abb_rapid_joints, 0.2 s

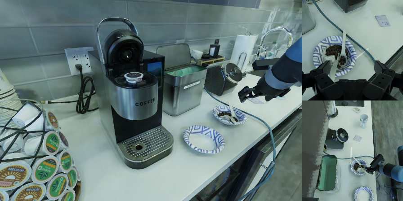R joints -181 -83 123 -159 -117 29, 542 11 153, 41 -46 -79, -62 -77 13, 85. Camera 332 640 435, 73 -47 -49, -54 -84 1
MoveAbsJ [-181.2,-82.5,123.5,-158.7,-116.8,28.5], vmax, fine, tool0;
g_MoveTo 85.0;

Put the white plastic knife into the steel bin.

MoveAbsJ [-174.6,-72.4,127.6,-180.4,-124.9,31.7], vmax, fine, tool0;
